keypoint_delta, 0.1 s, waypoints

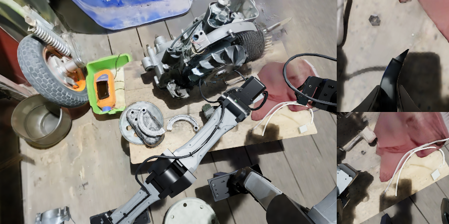R 391 450 166, 15 89 42, 95 0 -32, 98. L 258 687 226, 34 88 34, 54 12 -83, 17. Camera 750, 0 96 27, 100 0 0

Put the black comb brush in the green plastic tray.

R500500500499499500499499502 L461490478490498519506502489
